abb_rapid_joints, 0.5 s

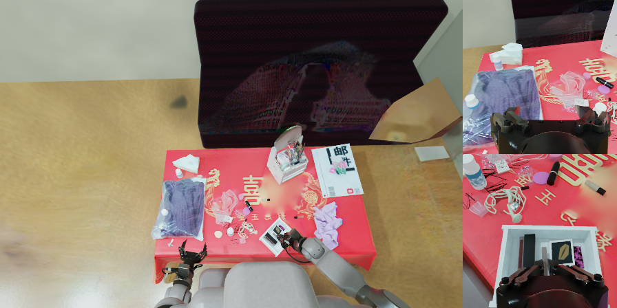R joints -62 37 -14 94 28 -25 -13, 353 -202 40, 35 39 -85, 73 -68 -1, 7. L joints 113 -71 -27 -124 -12 14 -4, 306 212 199, 82 -12 -56, -16 -99 -2, 88. Camera 62 21 1518, 48 1 -88, -1 -100 -2
T_ROB_R: MoveAbsJ [-62.0,36.6,-14.0,93.7,28.2,-25.0,-13.0], vmax, fine, tool0;
T_ROB_R: g_MoveTo 7.2;
T_ROB_L: MoveAbsJ [112.5,-70.8,-27.3,-124.0,-11.8,13.7,-4.1], vmax, fine, tool0;
T_ROB_L: g_MoveTo 87.8;

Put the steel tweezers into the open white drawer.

T_ROB_R: MoveAbsJ [-60.8,38.0,-16.0,90.6,27.5,-22.9,-12.8], vmax, fine, tool0;
T_ROB_R: g_MoveTo 0.0;
